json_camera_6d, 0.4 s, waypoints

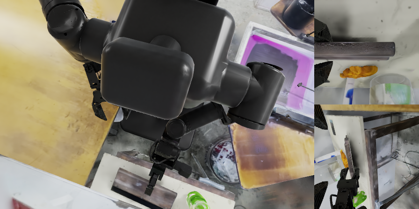R -165 80 829, 23 89 40, 94 -9 -34, 94. L -39 391 902, -32 85 41, -23 35 -91, 34. Camera 990, 0 -21 -98
{"right": {"position": [-0.165, 0.080, 0.829], "rotation": [0.265, -0.456, 0.850, 0.936, -0.089, -0.340], "gripper": 0.094}, "left": {"position": [-0.039, 0.391, 0.902], "rotation": [0.920, 0.382, -0.087, -0.232, 0.354, -0.906], "gripper": 0.034}}

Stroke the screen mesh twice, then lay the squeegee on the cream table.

{"right": {"position": [-0.165, 0.080, 0.830], "rotation": [0.265, -0.457, 0.849, 0.937, -0.088, -0.339], "gripper": 0.095}, "left": {"position": [-0.035, 0.374, 0.898], "rotation": [0.919, 0.384, -0.087, -0.267, 0.447, -0.854], "gripper": 0.065}}
